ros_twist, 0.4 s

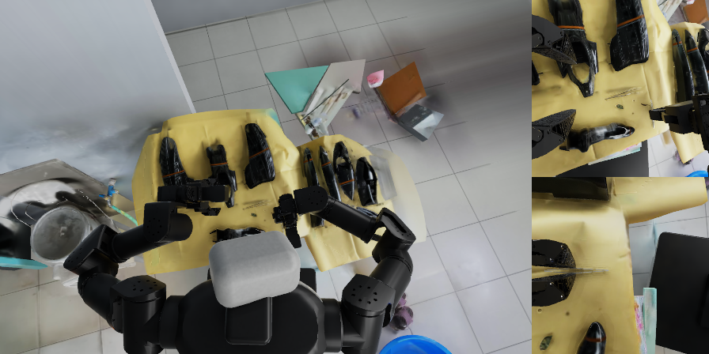R 329 -86 -16, 7 5 -100, -20 98 4, 7. L 363 139 169, 22 -35 -91, -98 -2 -22, 66. Camera 69 -32 1204, 34 1 -94, 1 -100 0

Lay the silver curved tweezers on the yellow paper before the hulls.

right_twist: {linear: {x: -0.010, y: -0.004, z: 0.040}, angular: {x: 0.04, y: 0.01, z: -0.14}}
right_gripper: {position: 0.000}
left_twist: {linear: {x: 0.000, y: 0.000, z: 0.000}, angular: {x: 0.00, y: 0.00, z: 0.00}}
left_gripper: {position: 0.066}
